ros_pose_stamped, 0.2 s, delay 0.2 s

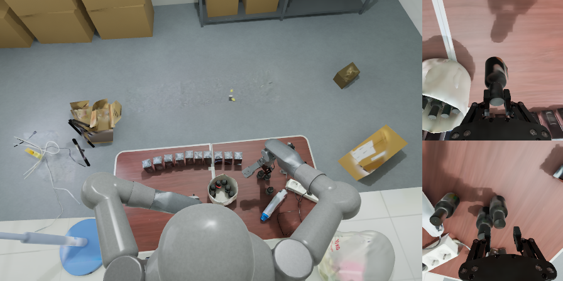R 442 -307 120, 0 0 -100, 90 43 0, 34. L 261 60 149, 17 1 -99, 0 100 1, 20. Camera 51 -24 1369, 43 -1 -90, -7 -100 -2
right_pose: {position: {x: 0.4420, y: -0.3067, z: 0.1198}, orientation: {x: -0.535, y: -0.845, z: -0.002, w: 0.001}}
right_gripper: {position: 0.0337}
left_pose: {position: {x: 0.2612, y: 0.0595, z: 0.1493}, orientation: {x: 0.002, y: 0.996, z: 0.004, w: 0.085}}
left_gripper: {position: 0.0200}

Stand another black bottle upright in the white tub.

right_pose: {position: {x: 0.4421, y: -0.3068, z: 0.1198}, orientation: {x: -0.534, y: -0.845, z: -0.001, w: 0.001}}
right_gripper: {position: 0.0343}
left_pose: {position: {x: 0.2961, y: -0.0069, z: 0.2141}, orientation: {x: 0.189, y: 0.980, z: -0.013, w: 0.062}}
left_gripper: {position: 0.0139}
